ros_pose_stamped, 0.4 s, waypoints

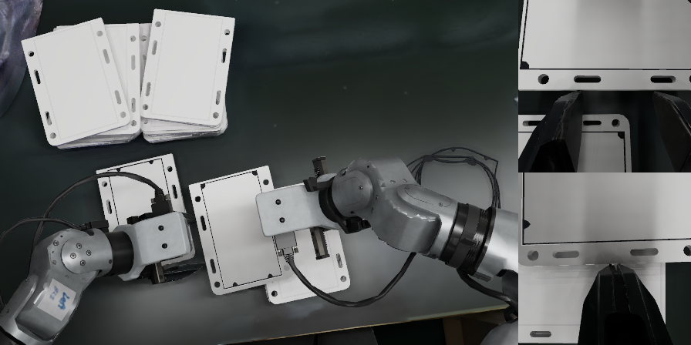R 225 -36 67, -9 48 -87, 99 16 -1, 0. L 204 86 57, 10 -72 -69, -98 -17 4, 51. Camera 159 5 869, 16 -1 -99, -6 -100 0
right_pose: {position: {x: 0.2251, y: -0.0355, z: 0.0669}, orientation: {x: -0.627, y: -0.737, z: -0.160, w: 0.198}}
right_gripper: {position: 0.0000}
left_pose: {position: {x: 0.2035, y: 0.0857, z: 0.0567}, orientation: {x: 0.709, y: -0.586, z: 0.289, w: 0.267}}
left_gripper: {position: 0.0505}

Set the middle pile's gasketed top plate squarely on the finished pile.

right_pose: {position: {x: 0.2391, y: 0.0308, z: 0.0601}, orientation: {x: -0.623, y: -0.736, z: -0.163, w: 0.207}}
left_pose: {position: {x: 0.2225, y: 0.1405, z: 0.0567}, orientation: {x: 0.694, y: -0.589, z: 0.307, w: 0.277}}
left_gripper: {position: 0.0500}
